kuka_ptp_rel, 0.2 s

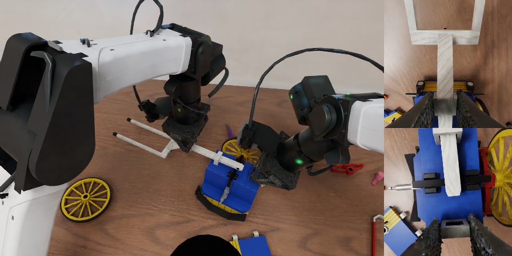R joints 13 88 58 -44 -22 -52, 297 -123 119, 18 41 -90, 92 -39 0, 26. L joints -29 122 108 -74 3 -99, 360 34 123, 1 -5 -100, 93 -36 2, 20. Camera -25 2 567, 70 4 -71, 9 -100 3

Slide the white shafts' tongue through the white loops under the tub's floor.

R: PTP_REL {A1 0.11, A2 0.01, A3 -0.20, A4 0.68, A5 0.04, A6 0.05}
R: GRIP(20.4)
L: PTP_REL {A1 0.14, A2 -0.11, A3 -0.13, A4 0.22, A5 0.06, A6 0.02}
L: GRIP(17.1)
